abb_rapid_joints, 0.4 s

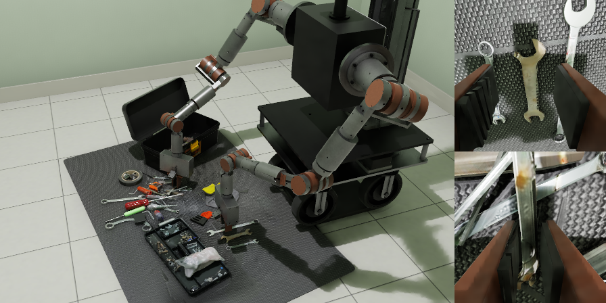R joints -65 73 65 -50 32 63 -28, 493 -296 22, 9 9 -99, 72 -69 1, 12. L joints -113 -100 149 -59 -15 78 -68, 395 90 81, 1 1 -100, 0 -100 -1, 38. Camera 871 1412 1381, -28 -78 -56, -94 34 0
T_ROB_R: MoveAbsJ [-64.6,73.2,64.5,-50.0,31.7,62.6,-28.0], vmax, fine, tool0;
T_ROB_R: g_MoveTo 12.1;
T_ROB_L: MoveAbsJ [-113.0,-100.1,149.1,-58.9,-15.3,78.3,-67.8], vmax, fine, tool0;
T_ROB_L: g_MoveTo 37.9;

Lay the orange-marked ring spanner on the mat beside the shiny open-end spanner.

T_ROB_R: MoveAbsJ [-64.9,72.6,64.4,-52.3,31.8,64.2,-27.1], vmax, fine, tool0;
T_ROB_R: g_MoveTo 0.0;
T_ROB_L: MoveAbsJ [-113.1,-100.2,149.1,-58.8,-15.3,78.4,-67.8], vmax, fine, tool0;
T_ROB_L: g_MoveTo 36.2;
